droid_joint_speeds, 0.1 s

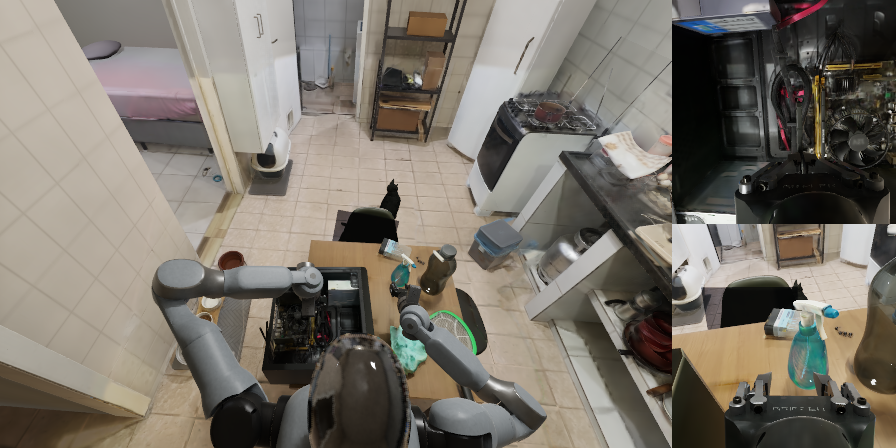R joints -43 42 -15 117 84 -22 60, 565 -215 173, 82 -2 -58, -10 -99 -11, 50. L joints 136 47 -85 -115 8 -10 58, 421 117 175, 16 -9 -98, -8 99 -10, 4. Camera -89 33 1241, 67 3 -74, 6 -100 2

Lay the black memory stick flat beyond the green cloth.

[0.12, -0.17, 0.00, 0.10, 0.44, 0.00, -0.07, 0.51, 0.01, -0.01, -0.08, 0.03, -0.10, -0.05, -0.11, 1.00]
